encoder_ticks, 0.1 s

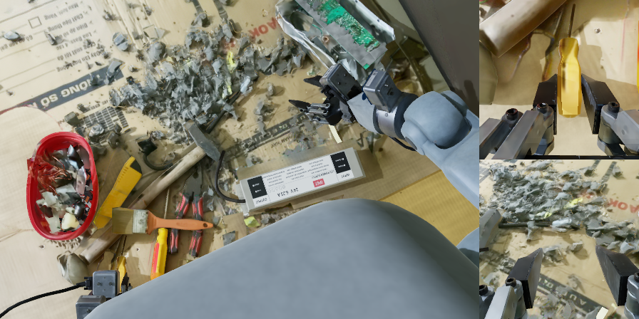R joints -84 49 23 92 23 -12 -22, 417 -285 133, 66 38 -64, 50 -87 0, 51. L joints 96 -67 -15 -96 -8 23 3, 260 172 15, 52 -23 -83, -41 -91 0, 20. Camera 82 1 1189, 24 -11 -96, -43 -90 0
1096,2606,2311,3093,2307,1914,1799,51,3136,1286,1880,958,1959,2309,2086,20

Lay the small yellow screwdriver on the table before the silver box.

1096,2606,2311,3093,2307,1914,1799,50,3158,1287,1881,942,1962,2307,2079,6
